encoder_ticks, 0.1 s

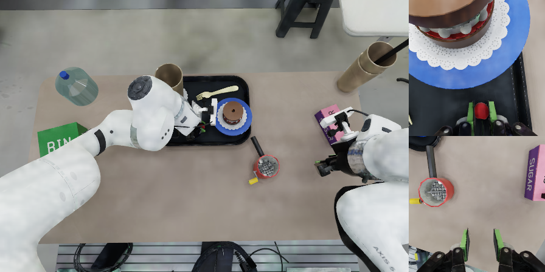R joints 6 -29 2 -145 2 123 -14, 415 -345 187, 11 4 -99, 39 -92 0, 40. L joints -15 29 -18 -104 -20 143 77, 569 1 20, -1 -41 -91, -100 2 1, 22. Camera 314 -17 875, 25 1 -97, -1 -100 -1
2122,1722,2066,402,2070,3445,1883,40,1879,2383,1844,863,1825,3677,2927,22

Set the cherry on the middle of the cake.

2122,1722,2066,402,2070,3445,1883,40,1879,2370,1845,867,1826,3661,2922,1
